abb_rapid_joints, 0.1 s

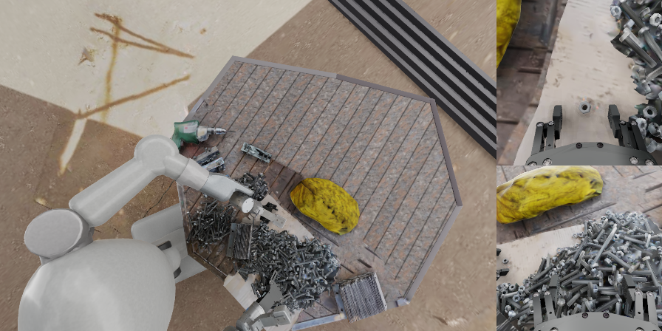R joints -7 20 -1 -126 27 61 -9, 465 -224 184, 82 13 -56, 15 -99 -1, 69. L joints -69 23 106 -71 -81 23 2, 533 -7 26, 41 -49 -77, -76 -65 1, 51. Camera 474 155 970, 4 11 -99, 93 -38 0
T_ROB_R: MoveAbsJ [-7.3,19.8,-1.1,-126.2,27.3,60.5,-9.5], vmax, fine, tool0;
T_ROB_R: g_MoveTo 69.4;
T_ROB_L: MoveAbsJ [-69.3,22.5,105.6,-71.1,-80.7,22.8,2.1], vmax, fine, tool0;
T_ROB_L: g_MoveTo 51.4;

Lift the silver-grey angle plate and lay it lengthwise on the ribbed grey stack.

T_ROB_L: MoveAbsJ [-71.7,24.2,104.4,-75.0,-82.6,26.1,4.3], vmax, fine, tool0;
T_ROB_L: g_MoveTo 61.7;
